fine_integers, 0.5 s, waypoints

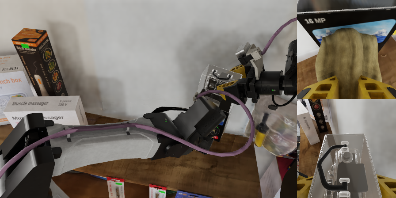R 388 -98 286, 28 87 -40, 95 -31 -1, 56. L 308 -54 171, 73 -24 -64, -32 -95 -1, 17. Camera -121 -7 705, 68 16 -71, 23 -97 0
38811,-9845,28562,-17812,-12809,-11540,5576,30773,-5386,17098,26930,-4494,12722,1663

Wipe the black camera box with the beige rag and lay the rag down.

38627,-9730,28684,-17803,-12846,-11530,1529,31035,-5477,17451,26804,-4375,12990,0
